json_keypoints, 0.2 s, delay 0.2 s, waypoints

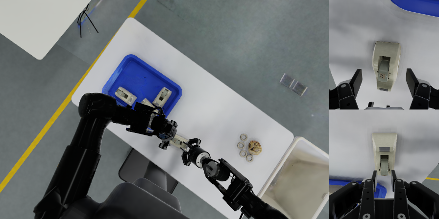R 234 -20 106, -5 42 -91, -99 -14 0, 29. L 230 53 80, -12 -37 -92, 98 13 -18, 71. Camera 306 148 1003, 3 2 -100, 56 -83 0
{"right": {"points": [240.9, -69.7, 215.0, 258.7, -16.4, 106.1, 210.2, -23.0, 106.0]}, "left": {"points": [244.1, 97.0, 190.8, 274.3, 59.0, 72.0, 185.4, 46.9, 88.2]}}

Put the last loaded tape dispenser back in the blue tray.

{"right": {"points": [244.6, -88.1, 233.1, 263.6, -34.8, 124.4, 213.7, -41.4, 124.1]}, "left": {"points": [243.9, 97.1, 191.0, 274.2, 59.6, 71.9, 184.5, 47.3, 88.5]}}
